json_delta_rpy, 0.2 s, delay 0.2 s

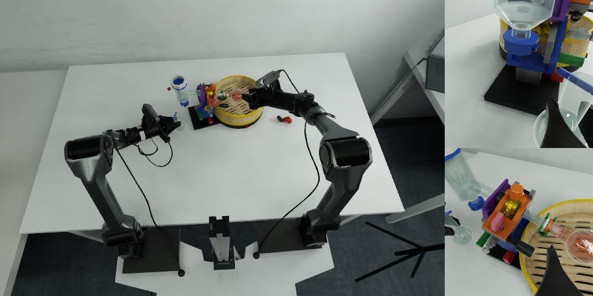R 454 -123 186, 58 68 -45, 67 -71 -21, 35. L 415 155 92, 47 -83 -29, -86 -50 4, 20. Camera -144 -4 924, 46 -1 -89, -6 -100 -1

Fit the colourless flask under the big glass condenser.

{"left": {"position": {"x": 13.0, "y": -13.6, "z": -1.0}, "rotation": {"roll": 0.4, "pitch": 0.1, "yaw": -0.1}, "grip": 0.06}}
